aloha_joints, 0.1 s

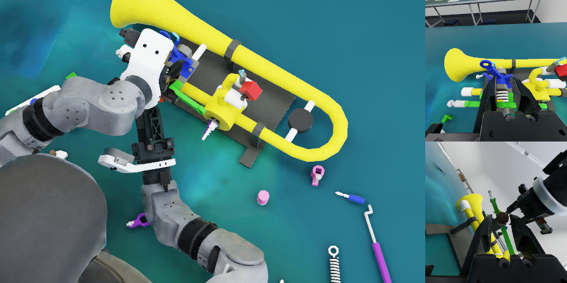R joints -48 -14 82 15 -13 20 -61, 311 77 135, 78 50 38, -7 -52 85, 29. L joints -56 32 -27 -13 -87 51 68, 388 57 172, 86 -9 -49, -12 -99 -3, 23. Camera 6 -175 949, 33 14 -93, 40 -92 0
[-0.973, 0.560, -0.470, -0.231, -1.522, 0.898, 1.189, 0.27, -0.835, -0.251, 1.437, 0.268, -0.222, 0.349, -1.067, 0.35]

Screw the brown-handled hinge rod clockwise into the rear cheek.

[-0.957, 0.568, -0.459, -0.279, -1.571, 0.914, 1.257, 0.28, -0.835, -0.251, 1.437, 0.267, -0.222, 0.349, -1.067, 0.36]
